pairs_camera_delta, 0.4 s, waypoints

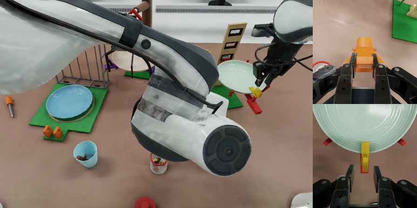R 367 -74 688, -2 65 76, 97 -16 17, 30. L 90 59 613, -1 -1 100, 91 -40 1, 24. Camera 728, 3 -65 -76

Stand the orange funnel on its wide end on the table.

R: position x=-1 y=+0 z=+0 grip=-1 | L: position x=+44 y=-17 z=+19 rotation rx=+21.5 ry=-5.5 rz=+9.1 grip=-24
